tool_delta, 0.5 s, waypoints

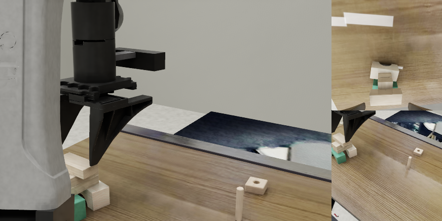R -124 248 569, -1 100 -7, 79 -4 -61, 74. Camera 337, 0 32 95, 100 0 0

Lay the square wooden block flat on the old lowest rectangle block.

R545527467502503500485
